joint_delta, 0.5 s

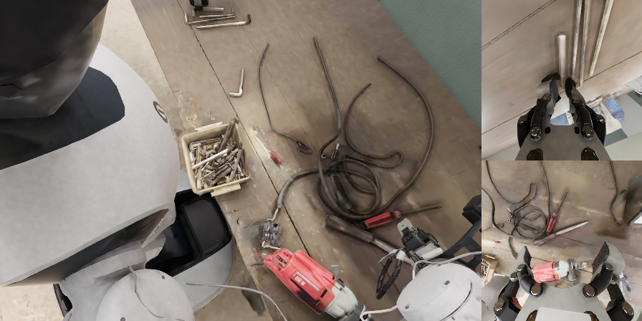R joints -46 -18 72 -114 -15 15 80, 460 -348 220, 55 14 -82, 26 -97 1, 120. L joints -25 -32 68 -60 -29 -45 -53, 360 524 21, -11 -26 -96, -37 -89 28, 9. Camera 145 -233 775, 14 30 -94, 91 -42 0

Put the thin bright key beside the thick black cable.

L500498499499500501499515
